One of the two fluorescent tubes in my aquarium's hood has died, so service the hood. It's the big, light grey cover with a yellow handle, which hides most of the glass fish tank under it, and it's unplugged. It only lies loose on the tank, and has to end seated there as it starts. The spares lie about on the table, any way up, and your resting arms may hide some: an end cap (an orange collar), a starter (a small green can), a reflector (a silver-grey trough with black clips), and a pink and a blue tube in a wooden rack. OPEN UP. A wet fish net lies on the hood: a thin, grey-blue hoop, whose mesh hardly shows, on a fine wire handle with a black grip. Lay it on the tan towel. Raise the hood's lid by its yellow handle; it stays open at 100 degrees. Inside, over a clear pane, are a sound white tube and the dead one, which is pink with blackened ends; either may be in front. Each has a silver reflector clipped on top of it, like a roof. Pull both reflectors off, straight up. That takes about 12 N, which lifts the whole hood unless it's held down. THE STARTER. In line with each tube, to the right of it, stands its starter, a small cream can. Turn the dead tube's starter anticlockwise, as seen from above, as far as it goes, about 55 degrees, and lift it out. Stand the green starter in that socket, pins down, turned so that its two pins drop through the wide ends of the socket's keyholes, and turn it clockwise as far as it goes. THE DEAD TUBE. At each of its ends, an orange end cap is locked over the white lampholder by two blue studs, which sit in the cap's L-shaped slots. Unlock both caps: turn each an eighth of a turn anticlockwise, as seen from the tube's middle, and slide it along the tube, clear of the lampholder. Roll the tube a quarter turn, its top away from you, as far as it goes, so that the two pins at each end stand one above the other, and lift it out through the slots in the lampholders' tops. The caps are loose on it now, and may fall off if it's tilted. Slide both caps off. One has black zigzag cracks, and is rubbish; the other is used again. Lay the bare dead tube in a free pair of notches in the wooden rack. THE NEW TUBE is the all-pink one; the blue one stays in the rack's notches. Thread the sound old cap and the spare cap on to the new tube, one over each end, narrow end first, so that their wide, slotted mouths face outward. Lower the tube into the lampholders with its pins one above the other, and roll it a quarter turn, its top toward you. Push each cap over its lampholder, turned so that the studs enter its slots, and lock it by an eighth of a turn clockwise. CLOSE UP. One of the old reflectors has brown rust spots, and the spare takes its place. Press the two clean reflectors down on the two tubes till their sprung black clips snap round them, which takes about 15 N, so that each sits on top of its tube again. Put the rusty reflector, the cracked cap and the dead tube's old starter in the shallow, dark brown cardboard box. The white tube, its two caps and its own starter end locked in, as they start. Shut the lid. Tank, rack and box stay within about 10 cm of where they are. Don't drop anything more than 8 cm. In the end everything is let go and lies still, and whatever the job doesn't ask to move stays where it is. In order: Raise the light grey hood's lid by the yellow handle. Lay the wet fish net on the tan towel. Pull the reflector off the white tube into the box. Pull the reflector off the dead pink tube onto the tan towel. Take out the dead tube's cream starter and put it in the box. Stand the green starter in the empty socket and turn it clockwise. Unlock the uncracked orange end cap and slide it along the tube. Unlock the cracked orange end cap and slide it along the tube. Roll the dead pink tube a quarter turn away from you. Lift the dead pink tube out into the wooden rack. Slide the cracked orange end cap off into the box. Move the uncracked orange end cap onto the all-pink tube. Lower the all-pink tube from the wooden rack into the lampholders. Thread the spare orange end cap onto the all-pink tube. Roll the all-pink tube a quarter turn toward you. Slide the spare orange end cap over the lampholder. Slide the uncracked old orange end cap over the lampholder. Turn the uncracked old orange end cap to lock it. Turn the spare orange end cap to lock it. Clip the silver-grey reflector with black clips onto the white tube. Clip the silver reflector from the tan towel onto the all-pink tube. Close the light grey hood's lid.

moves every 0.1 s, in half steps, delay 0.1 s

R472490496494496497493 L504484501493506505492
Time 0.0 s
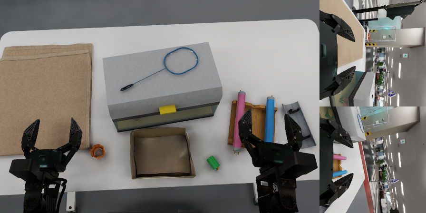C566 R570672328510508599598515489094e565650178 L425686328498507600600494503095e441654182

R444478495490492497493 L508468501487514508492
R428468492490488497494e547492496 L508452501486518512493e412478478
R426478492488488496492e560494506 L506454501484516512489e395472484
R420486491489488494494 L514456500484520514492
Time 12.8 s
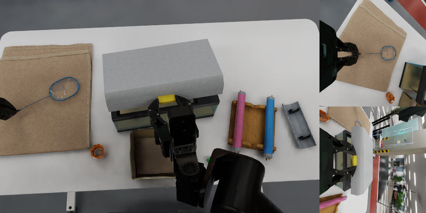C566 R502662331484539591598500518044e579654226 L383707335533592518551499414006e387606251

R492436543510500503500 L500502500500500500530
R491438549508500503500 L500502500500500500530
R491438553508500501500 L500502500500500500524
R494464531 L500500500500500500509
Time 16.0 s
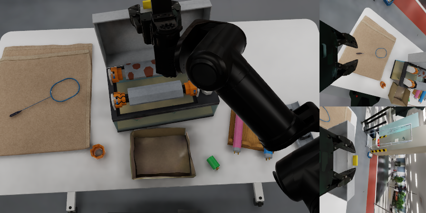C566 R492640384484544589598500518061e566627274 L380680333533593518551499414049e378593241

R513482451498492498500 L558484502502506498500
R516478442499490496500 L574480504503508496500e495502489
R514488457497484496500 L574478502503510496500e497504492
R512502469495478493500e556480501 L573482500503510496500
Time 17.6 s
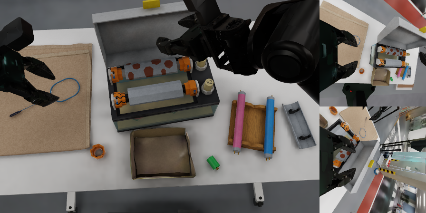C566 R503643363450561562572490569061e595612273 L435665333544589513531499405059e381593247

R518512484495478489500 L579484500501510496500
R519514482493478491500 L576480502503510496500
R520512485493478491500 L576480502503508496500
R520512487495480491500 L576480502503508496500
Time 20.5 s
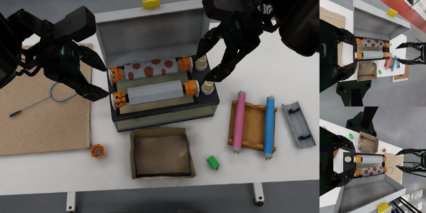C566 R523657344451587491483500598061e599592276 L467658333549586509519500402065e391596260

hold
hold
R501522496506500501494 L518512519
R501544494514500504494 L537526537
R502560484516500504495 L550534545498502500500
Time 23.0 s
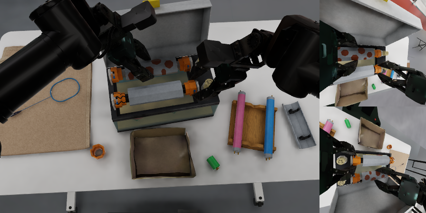C566 R520677341447585506483482597040e604602270 L493679357550587507518497402052e424605279

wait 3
L498486502
L498474502
L500460498
L504446497
L507440477
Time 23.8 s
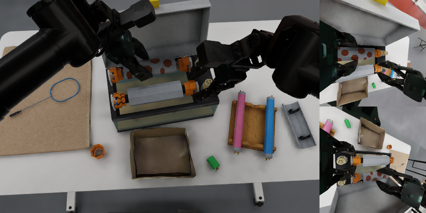C566 R520677341447585506483482597040e604602270 L493673356549587507518498402052e421603279

L506448452
L503456444e458502482
L506472438502504500490e460512479
L512492427
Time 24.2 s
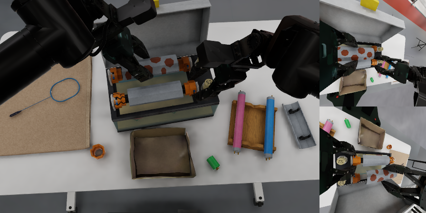C566 R520677341447585506483482597040e604602270 L493664347549587508518499402052e415601276

L513504421498504498490
L512502423
L510502423498504500490
L512500423
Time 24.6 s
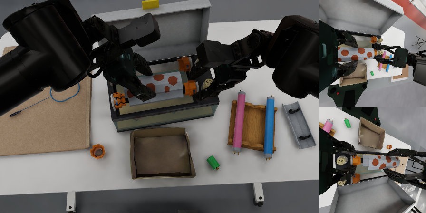C566 R520677341447585506483482597040e604602270 L496665331549587506516498401052e408605272

L510500425500504500490
L510500423
L510500423500504498490
L512512425500506498490
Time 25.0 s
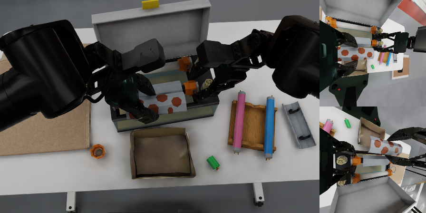C566 R520677341447585506483482597040e604602270 L498665317549587506514499401052e405609268

L510526429
L508530428498504500490
L506544442
L504560458498504500490
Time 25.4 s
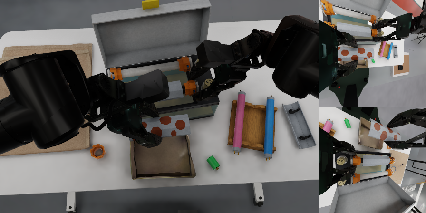C566 R520677341447585506483482597040e604602270 L499671305550587505512499401052e403614264

L503564464e488514482
L502542472e491504491
L498534484498504502490
L499534490
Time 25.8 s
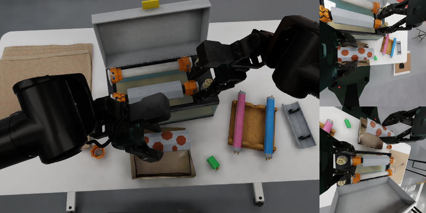C566 R520677341447585506483482597040e604602270 L501680301550586504510499400052e401617261

L498536486
L498530488
L499524490
L499520492
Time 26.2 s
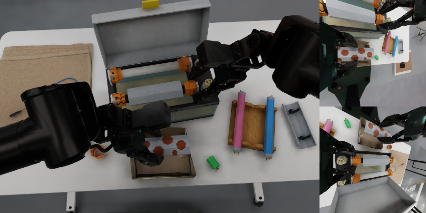C566 R520677341447585506483482597040e604602270 L500686299550587503509499400052e401618260

L499516492
L499516492
L499518492
L499516492
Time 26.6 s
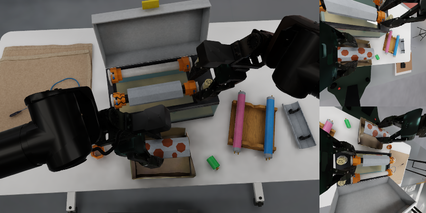C566 R520677341447585506483482597040e604602270 L501689299550587503509499400052e401619259

L499510494
L499504496
L499502496
L499502496
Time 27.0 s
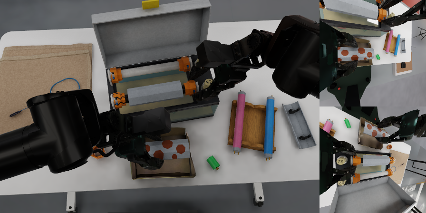C566 R520677341447585506483482597040e604602270 L500690298549587503509498400052e401620258

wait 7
L504530501498504500490
L506560501498506500490
L500568498496504501490
L501558494
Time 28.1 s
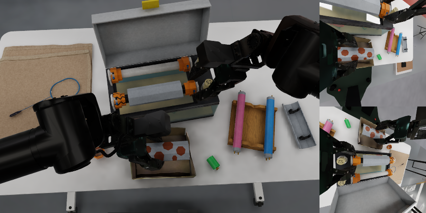C566 R520677341447585506483482597040e604602270 L501698298550587501506497400052e402621258

L500550498
L501536496
L500520498
L502506502500502500514
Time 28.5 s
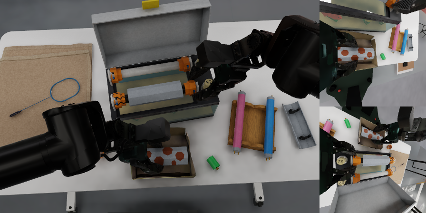C566 R520677341447585506483482597040e604602270 L501705298550587500506496400052e403624257

L502502502500502500512
L502500502500500500510
hold
hold
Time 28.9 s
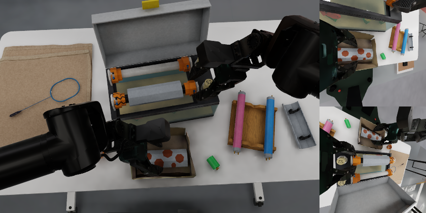C566 R520677341447585506483482597040e604602270 L501705297550587499505496400062e403624257

hold
hold
L494458501
L488414500
L488388513
